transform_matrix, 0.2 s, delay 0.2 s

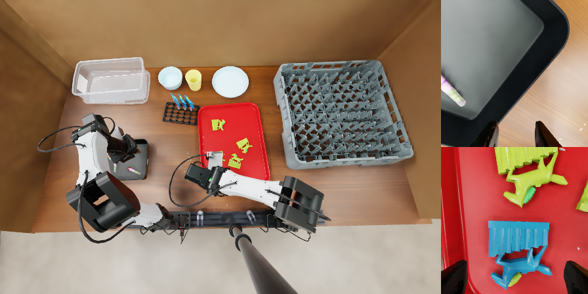R 182 46 56, 34 -1 -94, 1 -100 1, 67. L 264 371 110, 8 -18 -98, 61 -77 19, 27. Camera 29 30 895, 31 -1 -95, -2 -100 0
right matrix: 0.941 0.012 0.339 0.182 0.015 -1.000 -0.007 0.046 0.339 0.012 -0.941 0.056; gripper: 0.067
left matrix: 0.791 0.605 0.085 0.264 0.610 -0.772 -0.178 0.371 -0.042 0.192 -0.980 0.110; gripper: 0.027

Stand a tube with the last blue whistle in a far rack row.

right matrix: 0.940 0.012 0.341 0.182 0.015 -1.000 -0.008 0.046 0.341 0.012 -0.940 0.056; gripper: 0.068
left matrix: 0.629 0.765 -0.138 0.234 0.736 -0.644 -0.211 0.407 -0.251 0.031 -0.968 0.101; gripper: 0.028
